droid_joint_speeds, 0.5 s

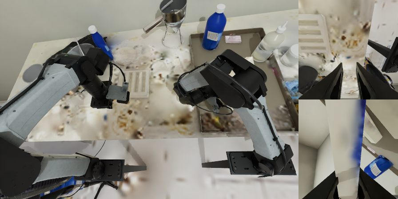R joints 40 137 76 -88 76 -73, 327 -263 116, 44 -89 -12, 62 40 -68, 24. L joints -16 88 69 -72 0 74, 246 232 183, 0 1 -100, -100 4 0, 32. Camera -2 4 695, 43 12 -90, -4 -99 -15

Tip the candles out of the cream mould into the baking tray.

[0.00, 0.01, 0.00, -0.01, 0.00, 0.01, 1.00, 0.00, 0.00, 0.00, 0.00, 0.00, 0.00, 0.68]
